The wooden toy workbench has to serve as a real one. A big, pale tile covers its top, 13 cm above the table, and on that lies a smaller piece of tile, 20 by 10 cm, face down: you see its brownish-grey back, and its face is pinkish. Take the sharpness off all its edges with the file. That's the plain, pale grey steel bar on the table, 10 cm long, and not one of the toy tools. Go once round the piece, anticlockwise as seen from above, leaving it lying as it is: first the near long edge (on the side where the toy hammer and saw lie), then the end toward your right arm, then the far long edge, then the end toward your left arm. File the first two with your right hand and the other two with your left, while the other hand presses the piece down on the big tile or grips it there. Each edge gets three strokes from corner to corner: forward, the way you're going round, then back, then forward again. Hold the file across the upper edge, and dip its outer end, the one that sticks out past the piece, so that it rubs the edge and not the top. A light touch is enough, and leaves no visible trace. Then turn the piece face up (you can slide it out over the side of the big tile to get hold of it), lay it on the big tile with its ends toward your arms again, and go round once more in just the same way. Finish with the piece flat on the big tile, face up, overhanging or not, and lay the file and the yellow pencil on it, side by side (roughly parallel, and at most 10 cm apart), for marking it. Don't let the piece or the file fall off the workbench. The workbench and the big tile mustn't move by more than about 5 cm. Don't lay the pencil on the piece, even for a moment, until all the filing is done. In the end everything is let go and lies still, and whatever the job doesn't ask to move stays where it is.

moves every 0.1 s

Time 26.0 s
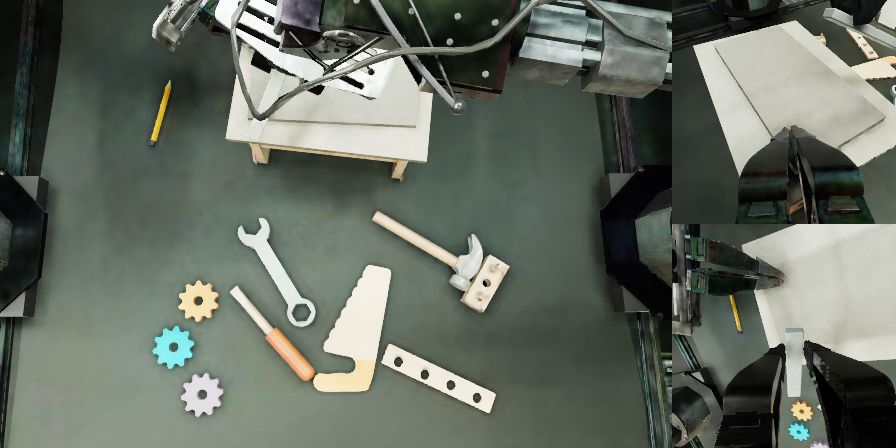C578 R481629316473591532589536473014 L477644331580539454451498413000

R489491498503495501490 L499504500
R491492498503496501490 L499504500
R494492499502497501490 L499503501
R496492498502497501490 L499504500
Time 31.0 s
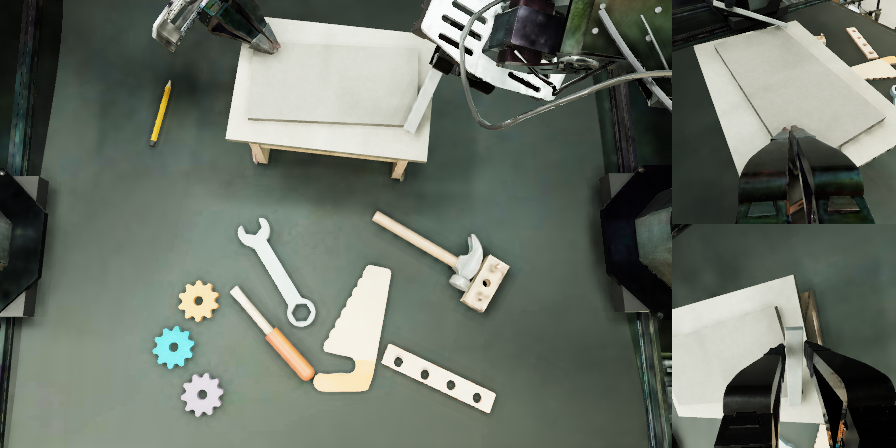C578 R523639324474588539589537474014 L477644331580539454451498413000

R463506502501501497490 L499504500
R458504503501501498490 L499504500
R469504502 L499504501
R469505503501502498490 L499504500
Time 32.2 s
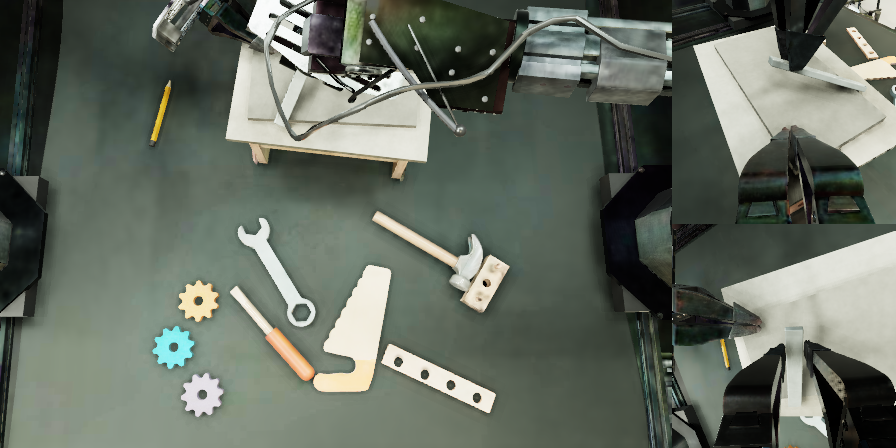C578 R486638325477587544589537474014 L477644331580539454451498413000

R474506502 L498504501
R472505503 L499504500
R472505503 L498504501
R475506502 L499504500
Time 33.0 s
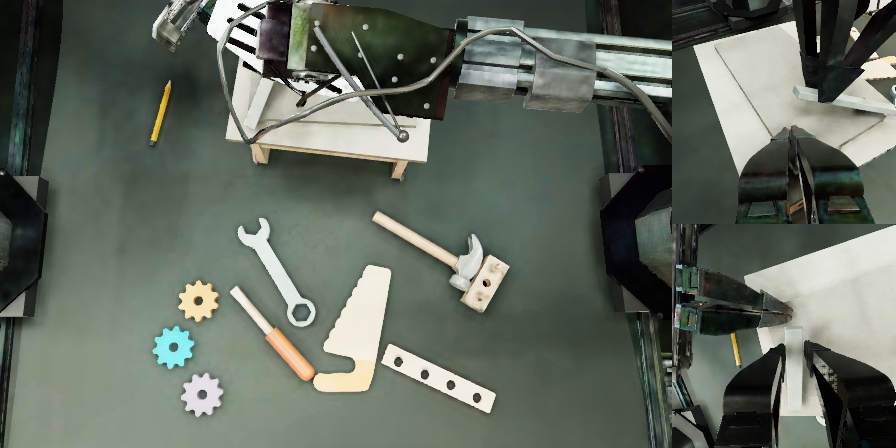C578 R480639325478587545590536474014 L477644331580539454451498413000

R534503502501496495490 L499504500
R536502503500491493490 L499504500
R540502505500488491490 L499504500
R543502505500489491490 L499504500
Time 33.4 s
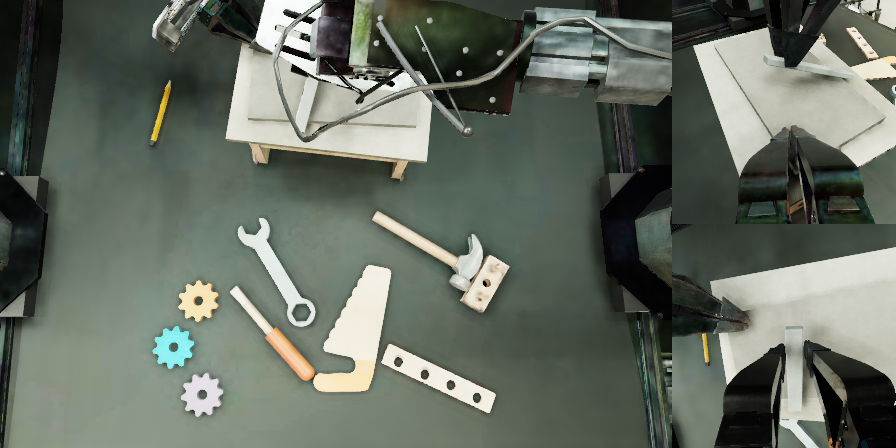C578 R492639325479588543595529487014 L477644331580539454451498413000

R531503504499493494490 L498504501
R531504503499492494490 L498504501
R536505500499490492490 L499504500
R528505501499493494490 L499504500
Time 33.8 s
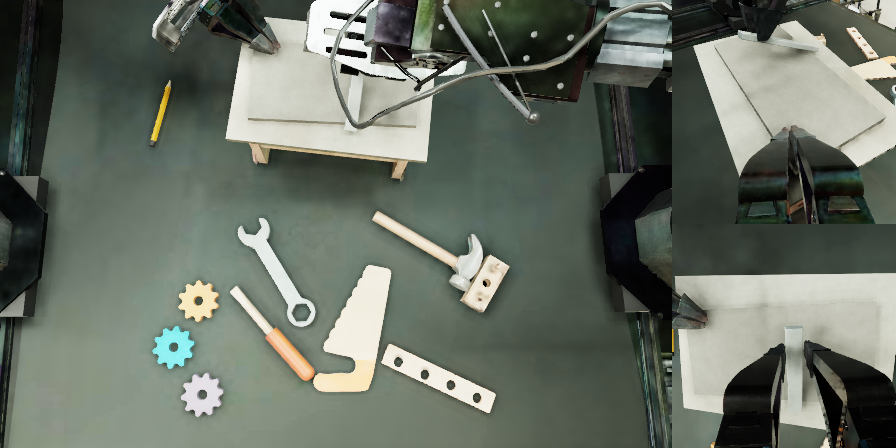C578 R504639325481589541598522499014 L477644331580539454451498413000

R527505501499493493490 L499504500
R529507500499490491490 L499504500
R529506499500488490490 L499504500
R526507500500488490490 L498504501
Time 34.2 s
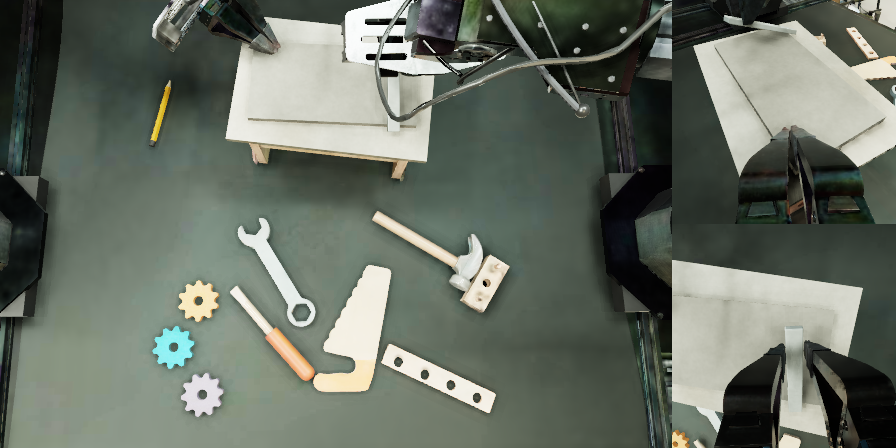C578 R513639324483591539598513514014 L477644331580539454451498413000

R519507499499487490490 L499504500
R515507499499487490490 L499504500
R506494498500485494490 L499504500
R498479495501482498490 L499504500
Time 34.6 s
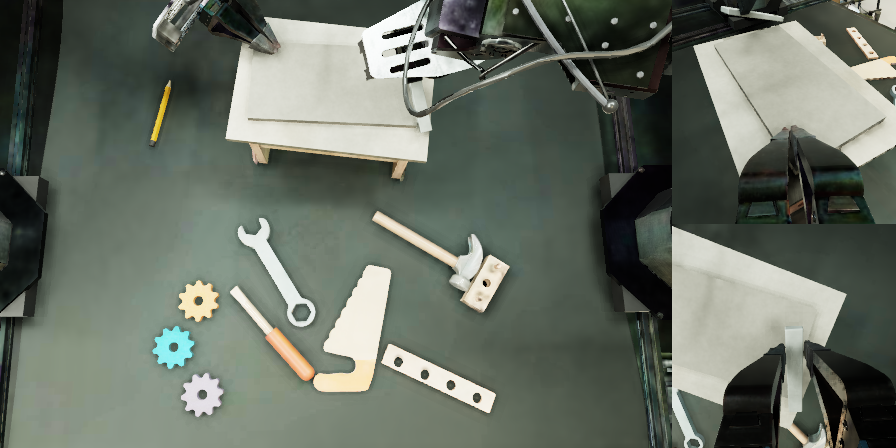C578 R517637323483592536594504534014 L477644331580539454451498413000

R493480494501480502490 L499504500
R488485493501480504490 L499504500
R487493494501480504490 L499504500
R488499494501480503490 L499504500
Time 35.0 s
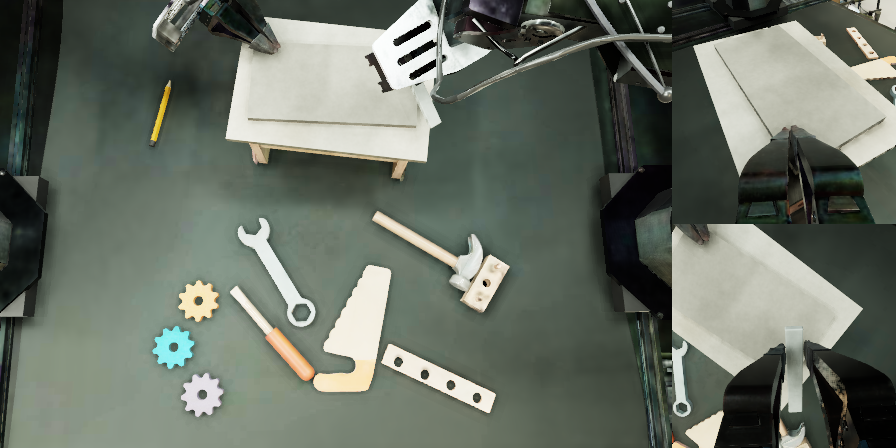C578 R514630319469590532580507559014 L477644331580539454451498413000

R490504494501480502490 L499504500
R491505494501480502490 L499504500
R490505494501480503490 L499504500
R489506493500479503490 L499504500
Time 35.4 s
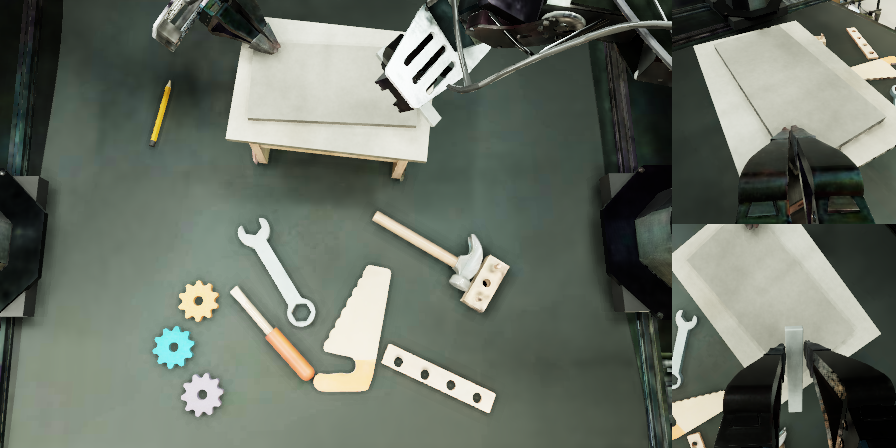C578 R511629316457587524560507580014 L477644331580539454451498413000

R490507493500480503490 L498504501
R490506494500480503490 L499504500
R489508493500480503490 L499504500
R490509494499482502490 L498504501
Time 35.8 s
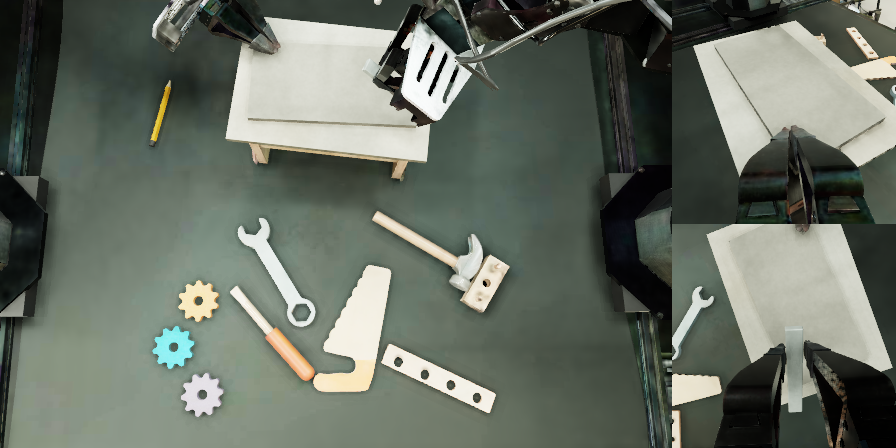C578 R508629312448585513534506594014 L477644331580539454451498413000

R492509496498489501490 L499504500
R494511497498493501490 L499504500
R495516498498494500490 L498504501
R494517498498493500490 L498504501
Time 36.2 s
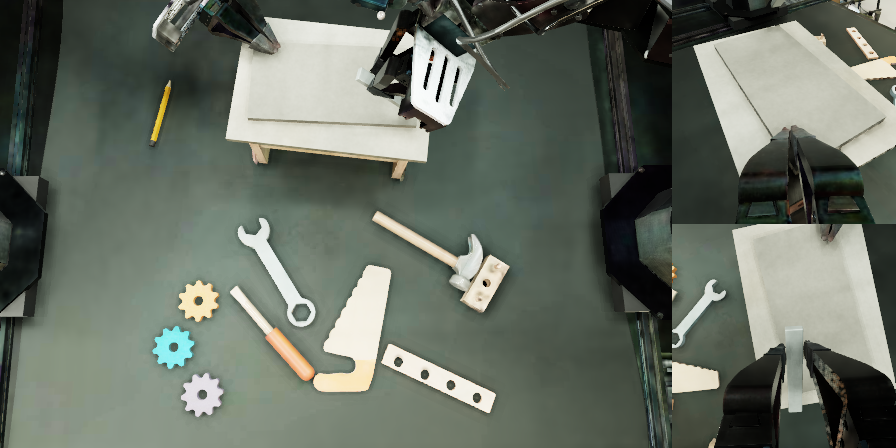C578 R506630311445583507521506597014 L477644331580539454451498413000

R494518499498493500490 L499504500
R495519499498493499490 L499504500
R496516500497497499490 L499504500
R498513501497500498490 L499504500
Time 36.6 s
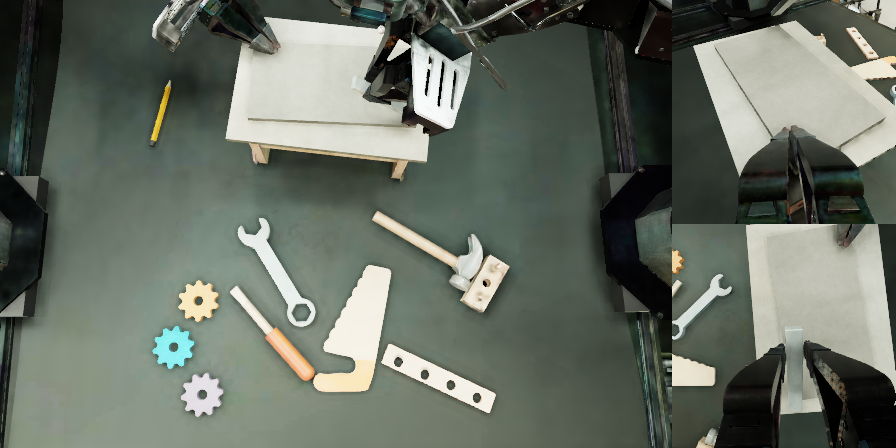C578 R505631310443582503513505599014 L477644331580539454451498413000

R499512502497501498490 L499504500
R499513502497501498490 L499504500
R498512502497501498490 L499504500
R499512502497502498490 L499504500
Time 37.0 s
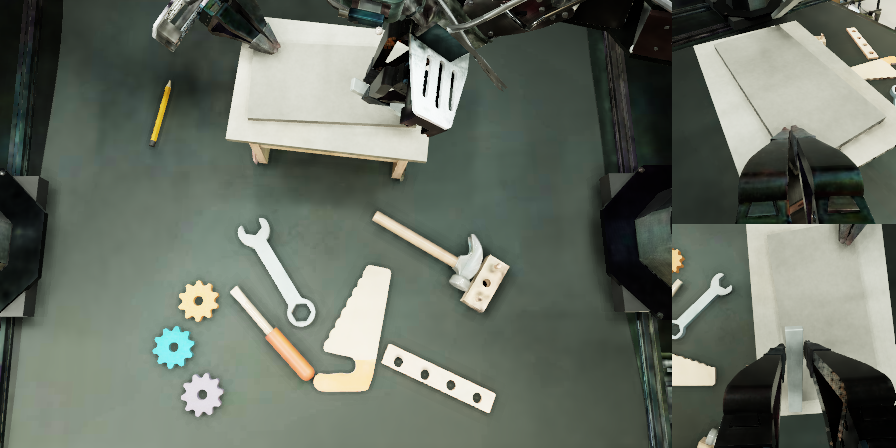C578 R505633310444583502513506599014 L477644331580539454451498413000

R499508502 L499504500
R499505501 L499504500
R500503500 L499504500
L498504501
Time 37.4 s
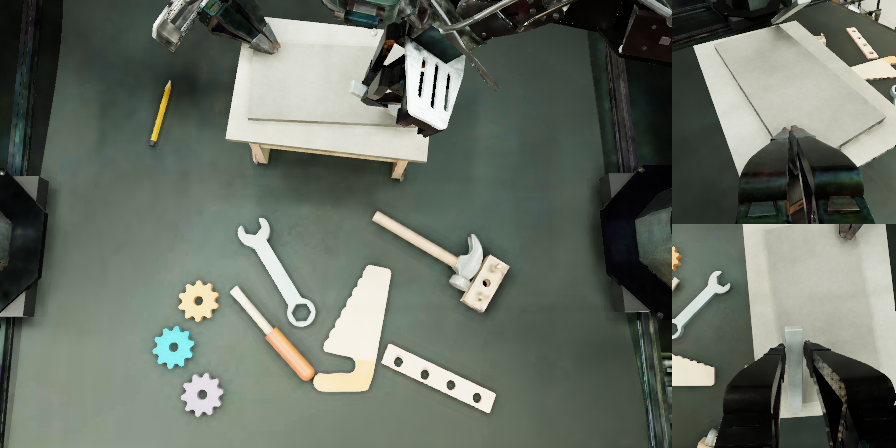C578 R505634310445583502514507599014 L477644331580539454451498413000

L499504500
L499504500
L499504500
L499504500
L499504500
L498504501
L499504500
L499504500
R499512502499500493490 L499504500
R498524504499500487490 L498504501
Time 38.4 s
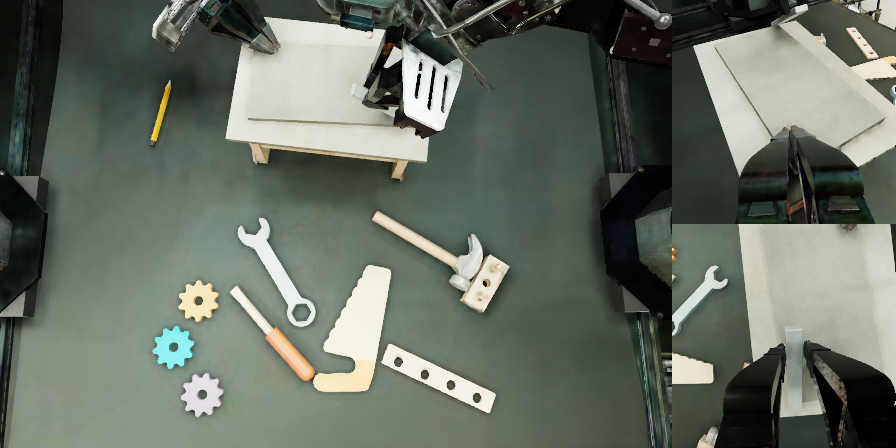C578 R506638311449586501516508598014 L477644331580539454451498413000

R496516509500500490490 L499504500
R497505513501499496490 L499504500
R498498521 L499504500
R499494530 L498504501
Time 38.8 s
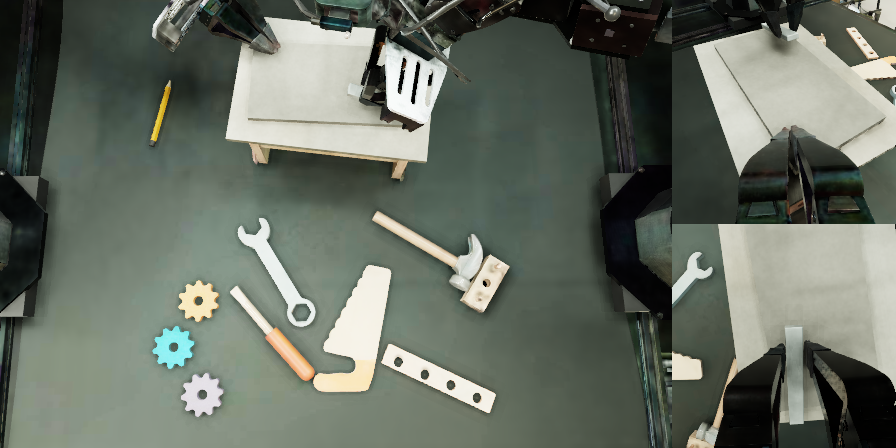C578 R506642315455589501516507599014 L477644331580539454451498413000

R501494537 L499504500
R500493540501500503490 L499504500
R500493537501500503490 L499504500
R500492534 L499504500
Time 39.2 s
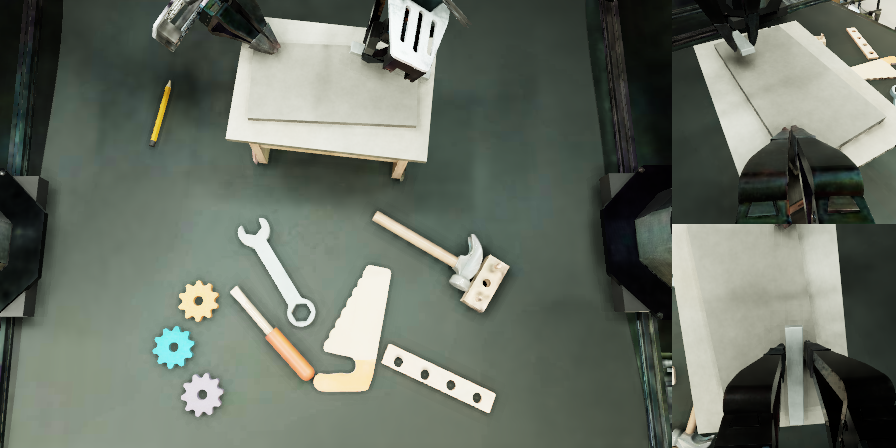C578 R506642327454589501516507598014 L477644331580539454451498413000

R499493527 L498504501
R498493522 L499504500
R497493506 L499504500
R496493493502499503490 L499504500
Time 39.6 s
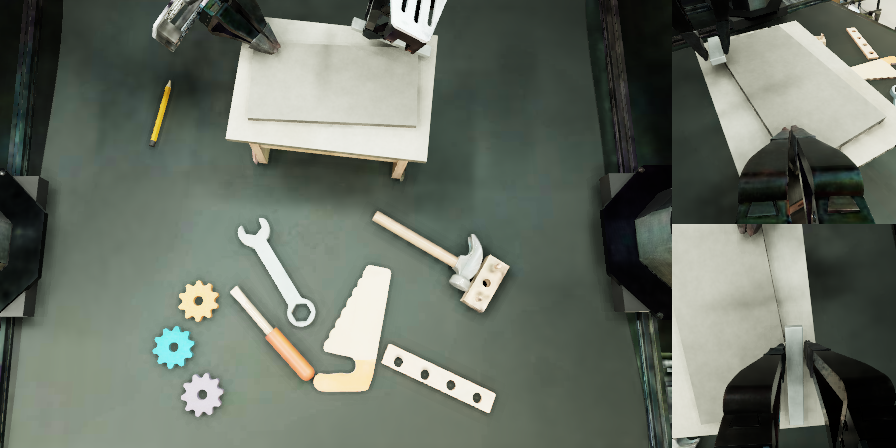C578 R506642333454589501517507598014 L477644331580539454451498413000

R495493478502498504490 L499504500
R495495467501498504490 L499504500
R494495457501498504490 L499504500
R495495454501499504490 L499504500
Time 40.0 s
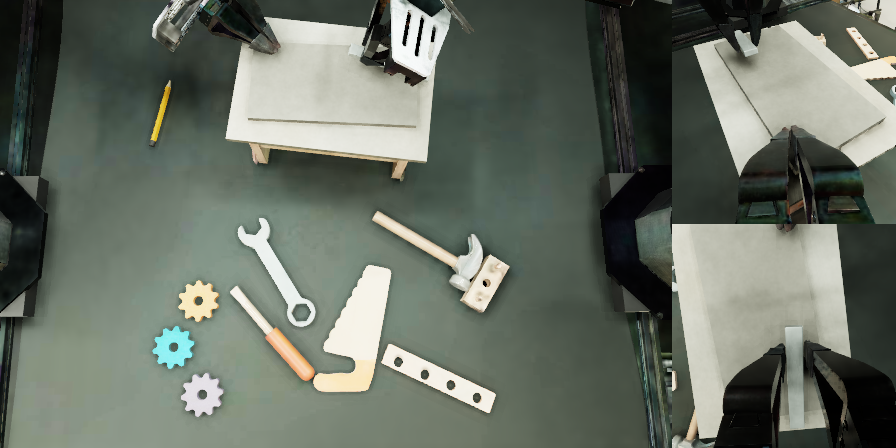C578 R505642323451587502517507598014 L477644331580539454451498413000

R496495468502499503490 L498504501
R497495471502498503490 L499504500
R498495471502499503490 L499504500
R498495471501499503490 L499504500
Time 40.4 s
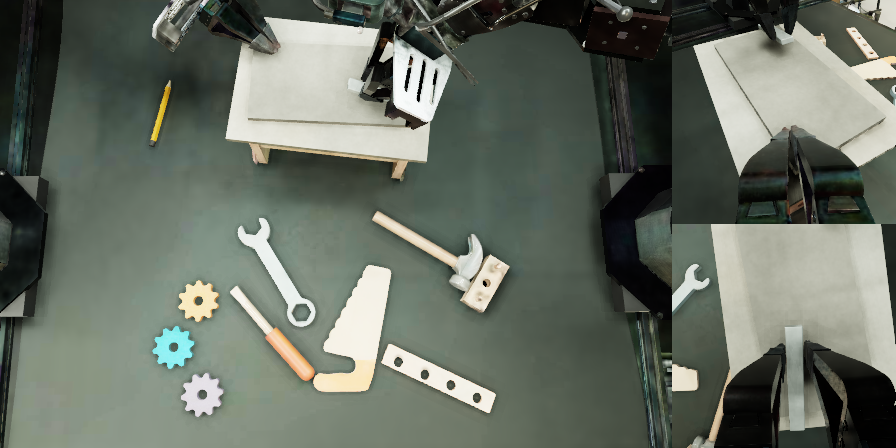C578 R505642313448586503517507598014 L477644331580539454451498413000

R497495472501498503490 L499504500
R499496491501499502490 L499504500
R500496506 L499504500
R502497522501499502490 L499504500
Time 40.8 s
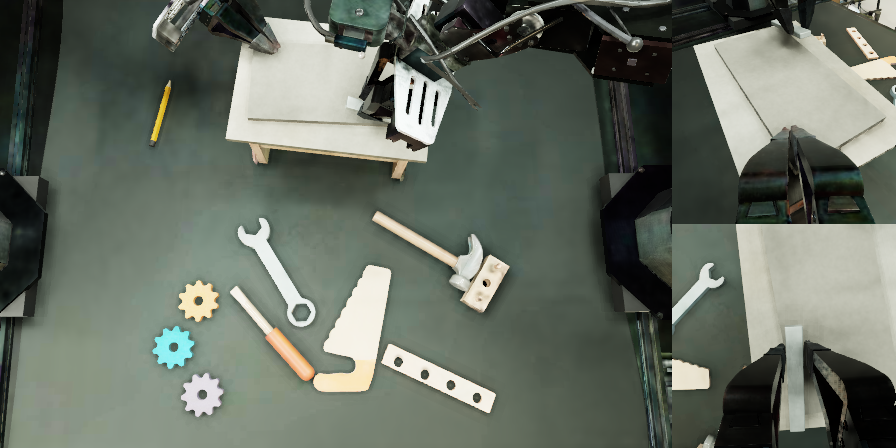C578 R505642310447585502515507599014 L477644331580539454451498413000

R502497533 L499504500
R501496541501501503490 L498504501
R501496544501501503490 L499504500
R499495532 L499504500
